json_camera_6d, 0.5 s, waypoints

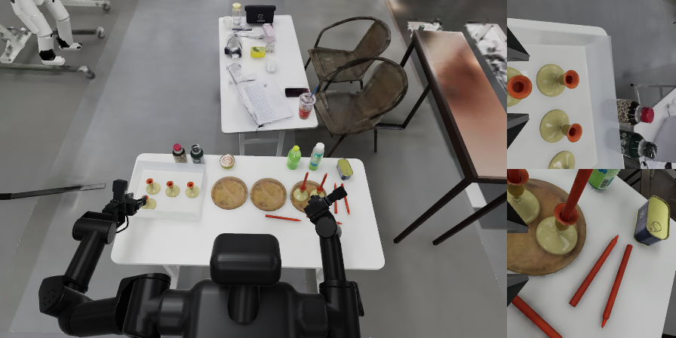R 294 158 1383, 23 4 97, 53 83 -16, 42. L -502 123 1338, 14 -28 95, 98 18 -9, 54. Camera 1338, 2 -55 -84
{"right": {"position": [0.294, 0.158, 1.383], "rotation": [0.816, -0.552, -0.172, 0.529, 0.833, -0.161], "gripper": 0.042}, "left": {"position": [-0.502, 0.123, 1.338], "rotation": [0.150, -0.942, -0.299, 0.979, 0.184, -0.089], "gripper": 0.054}}

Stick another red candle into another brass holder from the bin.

{"right": {"position": [0.340, 0.178, 1.369], "rotation": [0.995, -0.101, 0.023, 0.103, 0.935, -0.340], "gripper": 0.035}, "left": {"position": [-0.502, 0.123, 1.338], "rotation": [0.150, -0.942, -0.300, 0.979, 0.184, -0.088], "gripper": 0.055}}
